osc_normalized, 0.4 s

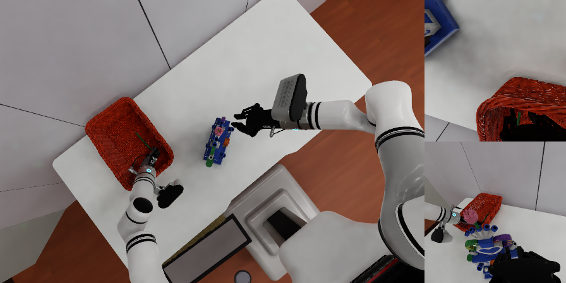R 428 -45 244, 51 51 -70, 54 -82 -20, 18. L 545 241 41, 47 -18 -86, -12 96 -26, 30. Camera 381 80 825, 8 -6 -100, -61 -79 0

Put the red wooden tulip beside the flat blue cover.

[0.000, 0.000, 0.000, 0.000, 0.000, 0.000, 0.44, 0.032, -0.012, -0.056, 0.000, 0.000, 0.000, -0.02]
